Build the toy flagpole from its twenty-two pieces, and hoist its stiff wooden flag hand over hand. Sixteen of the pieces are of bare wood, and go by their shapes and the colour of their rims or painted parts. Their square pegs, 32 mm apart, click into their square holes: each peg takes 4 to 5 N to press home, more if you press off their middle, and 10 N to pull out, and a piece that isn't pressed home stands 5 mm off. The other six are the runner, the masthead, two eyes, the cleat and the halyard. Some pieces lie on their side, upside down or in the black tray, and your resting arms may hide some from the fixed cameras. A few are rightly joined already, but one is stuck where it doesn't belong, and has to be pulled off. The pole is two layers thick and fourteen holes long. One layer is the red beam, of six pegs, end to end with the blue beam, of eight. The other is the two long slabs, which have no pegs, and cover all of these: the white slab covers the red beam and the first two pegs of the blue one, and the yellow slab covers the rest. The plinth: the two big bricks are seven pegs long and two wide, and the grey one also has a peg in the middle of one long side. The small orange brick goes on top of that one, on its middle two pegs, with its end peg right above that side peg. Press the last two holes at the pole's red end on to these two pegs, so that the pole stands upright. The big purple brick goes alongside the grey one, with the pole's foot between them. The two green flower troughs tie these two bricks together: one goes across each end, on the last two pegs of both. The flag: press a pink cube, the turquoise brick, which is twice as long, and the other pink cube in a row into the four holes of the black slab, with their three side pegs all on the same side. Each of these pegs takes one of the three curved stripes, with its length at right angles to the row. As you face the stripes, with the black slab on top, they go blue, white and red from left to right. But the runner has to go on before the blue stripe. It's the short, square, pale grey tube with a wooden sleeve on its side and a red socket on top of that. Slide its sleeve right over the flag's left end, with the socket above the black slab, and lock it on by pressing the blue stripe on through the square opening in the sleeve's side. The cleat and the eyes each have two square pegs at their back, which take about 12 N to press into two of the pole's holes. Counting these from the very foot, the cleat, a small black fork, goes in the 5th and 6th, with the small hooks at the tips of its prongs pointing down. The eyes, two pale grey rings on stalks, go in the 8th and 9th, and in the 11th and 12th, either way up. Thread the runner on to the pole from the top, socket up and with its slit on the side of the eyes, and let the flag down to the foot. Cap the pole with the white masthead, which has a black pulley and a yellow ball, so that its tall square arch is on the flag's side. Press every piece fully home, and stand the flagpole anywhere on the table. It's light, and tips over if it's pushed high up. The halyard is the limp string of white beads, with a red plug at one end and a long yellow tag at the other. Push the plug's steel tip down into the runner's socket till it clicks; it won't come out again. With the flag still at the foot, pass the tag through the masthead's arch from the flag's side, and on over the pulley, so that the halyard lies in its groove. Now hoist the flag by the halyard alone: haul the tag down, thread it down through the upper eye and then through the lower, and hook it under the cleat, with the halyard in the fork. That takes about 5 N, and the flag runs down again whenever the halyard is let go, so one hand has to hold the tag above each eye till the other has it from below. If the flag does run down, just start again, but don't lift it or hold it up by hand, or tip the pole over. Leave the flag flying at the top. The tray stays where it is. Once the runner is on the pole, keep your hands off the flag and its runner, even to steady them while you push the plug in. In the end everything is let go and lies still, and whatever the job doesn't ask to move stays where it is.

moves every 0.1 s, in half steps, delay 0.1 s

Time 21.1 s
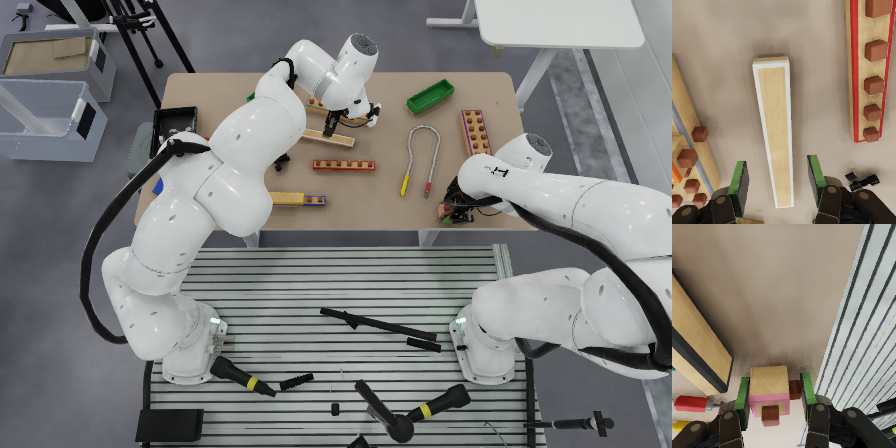C566 R576758379464593498504499400043e608627285 L494747446478597505473499404053e443653345

R500500500500500500518 L477498504490500462500
R500500500500500500511 L478496501491500464500
R507484500 L498500497496500481500
R512470500 L502504496
R513462499 L509500495
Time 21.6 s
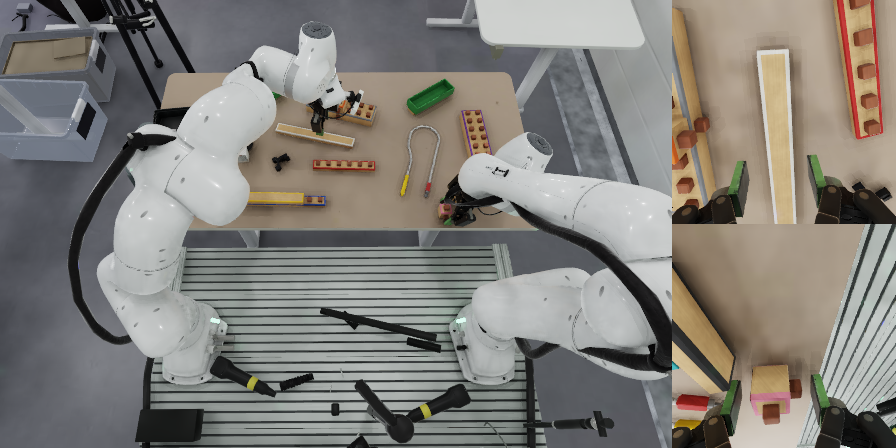C566 R577756379464593498504500400060e608627283 L490746447502600499474499404053e434647345

R507478496
R505488497 L497500502
R506488499
R506482499
R506482499
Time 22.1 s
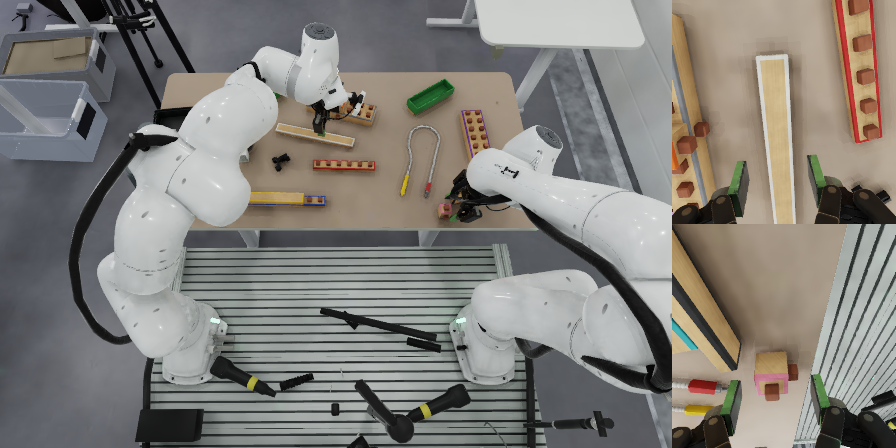C566 R579752379464593498504500400060e608628278 L490746447502600499474499404053e435647345

R505484497e486504485
R506484499e485504486
R503486498
R499492498
hold
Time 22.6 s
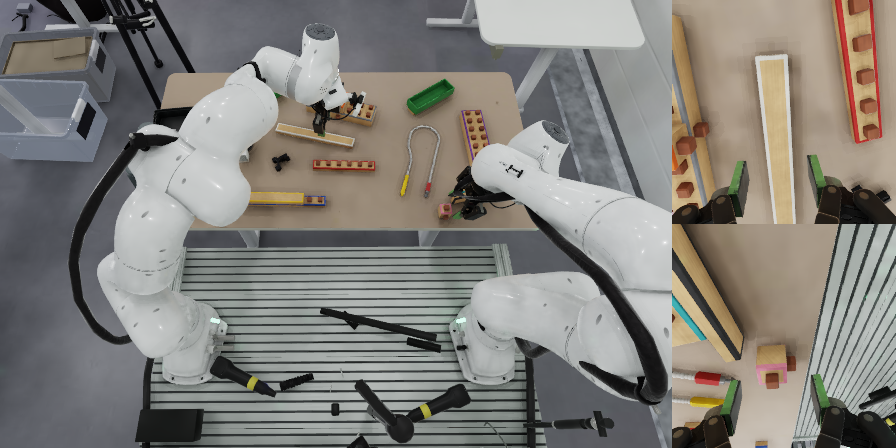C566 R580748379465593498504499400060e606629275 L490746447501600499474499404053e435647345

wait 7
L500520500
L499538498
L501542502
L504532502
L503522501
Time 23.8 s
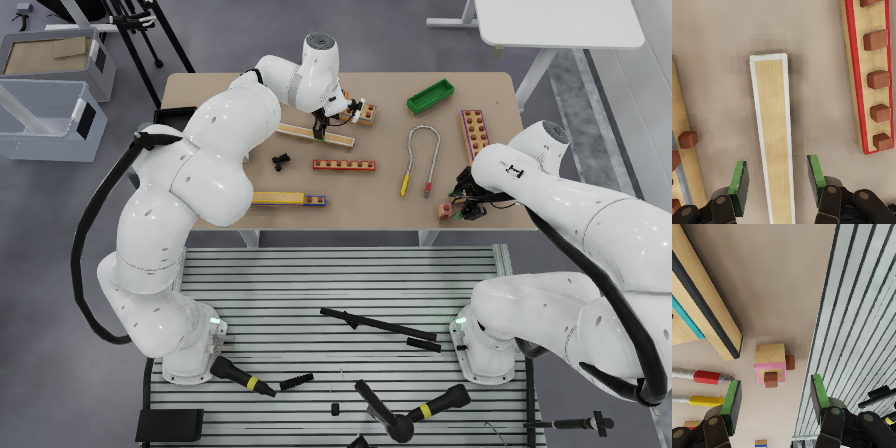C566 R580748379464593498504499400060e606629275 L490753447501600499474500404053e436648346

L503522501
L503520501
L503512501
L501510502
L501512502
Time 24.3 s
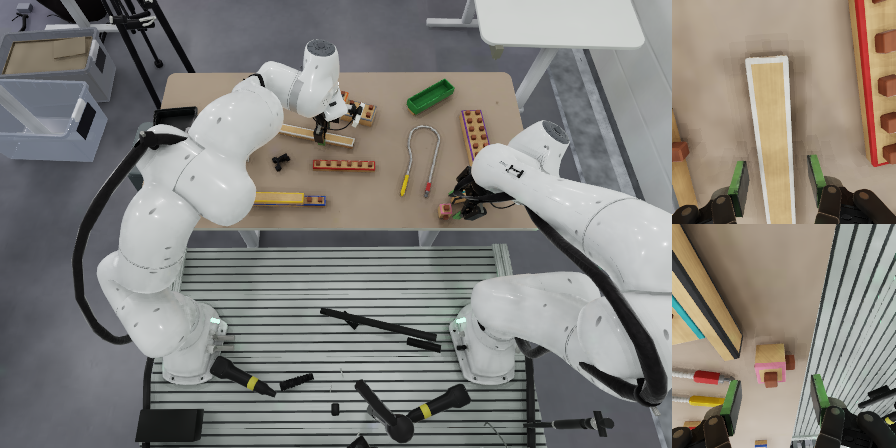C566 R580748379464593498504499400060e606629275 L490757447501600499474499404053e437649347

L501518502
L503516501
L504510502499500498460
L502502503499500498460
L501500502499500498460
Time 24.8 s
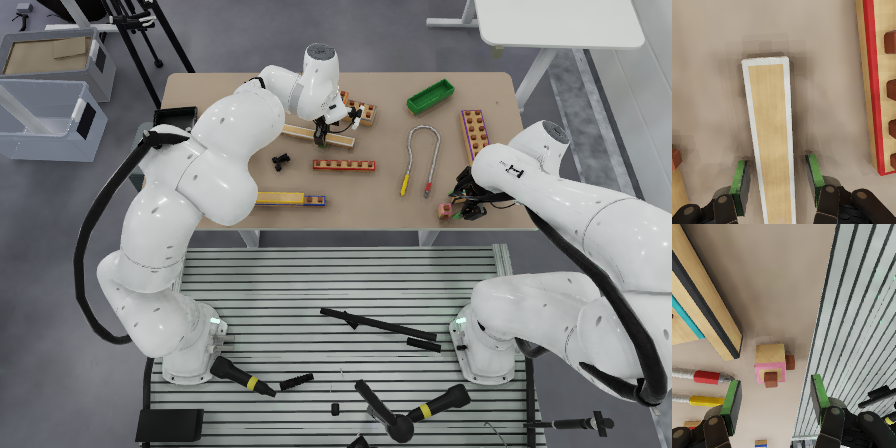C566 R580748379464593498504499400060e606629275 L490760447501600499474499403047e437650347

L503502501500500500460
L503502501500500500466
L502502499500500500469
L502502499500500500469
L502502499500500500469
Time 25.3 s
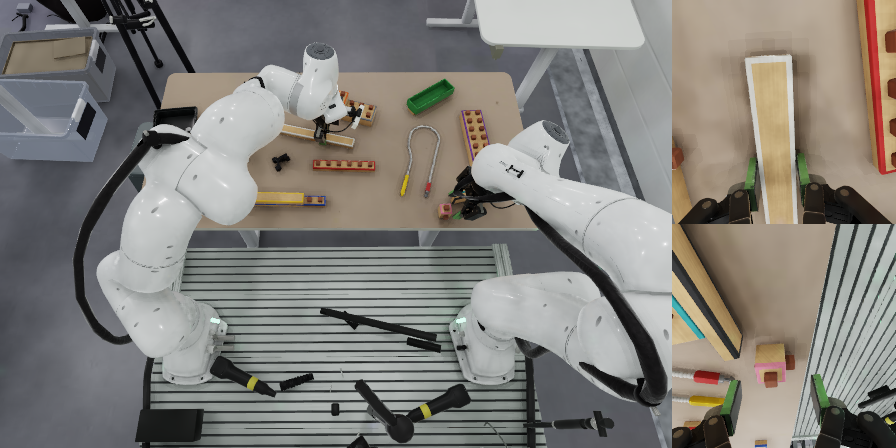C566 R580748379464593498504499400060e606629275 L490760447502600499474500403032e437650347

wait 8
R525498520501494490508 L503476494
R550496538503490482508 L507450484500498500490
R562496547503490477506 L506430478500496500490
R558498545503488477500 L508448458500494500490
R557498543503488477500 L513478444501490502490
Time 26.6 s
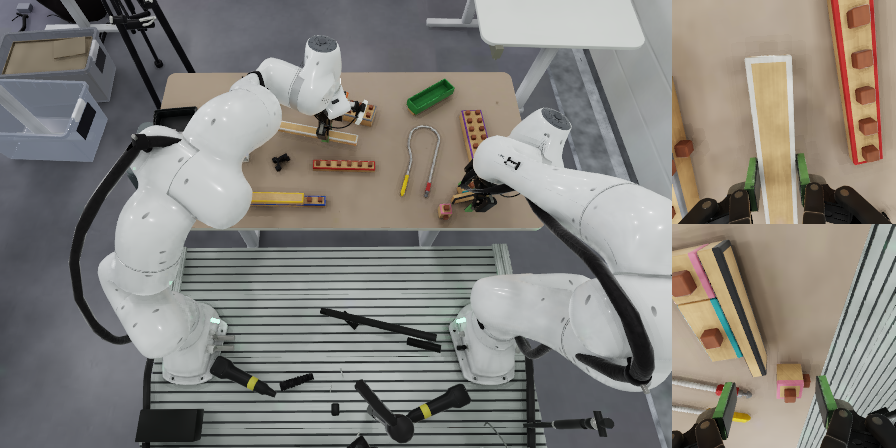C566 R590747386476597498511501401069e604627281 L492751443502600499476499403032e435646344

R558496545503488477500 L521492437501490502490
R559498546501488478500 L521482441501492502490
R557496546500488477500 L515478443501490502490
R557496546501488478500 L516480440501490502490
R534498527502494487500 L519482438503492501490
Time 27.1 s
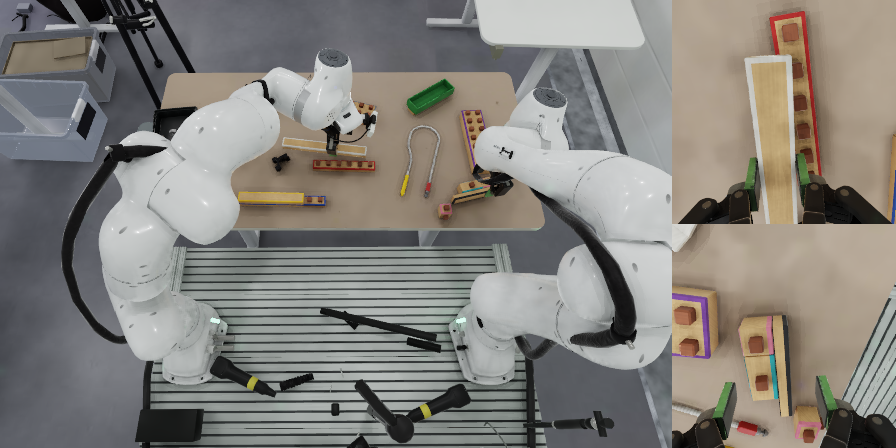C566 R604746397496600499523500403069e601625290 L499748426502600498485499401032e433640335

R511502507 L517482449503492501490
L512484456503492501490
L509486467501494502490
L505500476
L503508485500498500490
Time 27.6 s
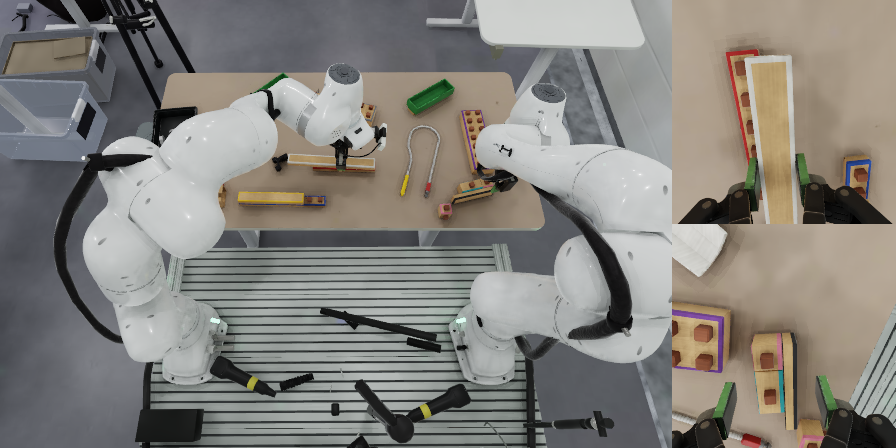C566 R607746398499600499524500403069e601625293 L504745414501600499492499400032e430636329

L501512490
L504506491502498499490
L504504491
L504504491
L501504495502498499490
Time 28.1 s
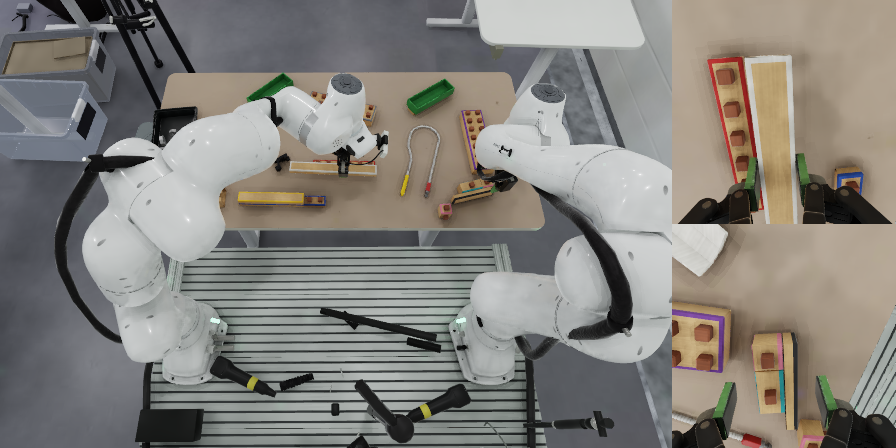C566 R607746399499600500524500403069e601625293 L505749410501600499493499400032e430636328

L501502495
L501500495
L499496498
L499492503
L498492504
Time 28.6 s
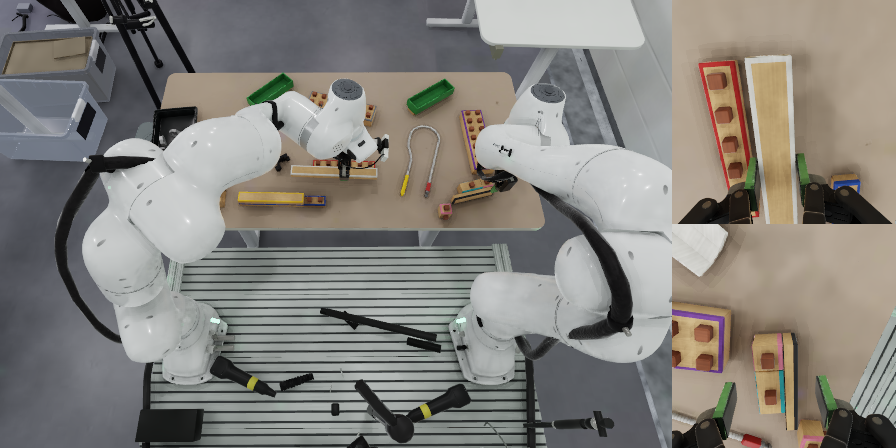C566 R607746399499600499524500403069e601625293 L505750409502600500494500400032e431636328

L498494504
L497494502
L498494501
L498494501
L499494503
L499494503
L498496501
L498496501
L498496501
L499496503
L498496504
L498496501
hold
L500492523499498503490
L499488542
L501488550
L504492535
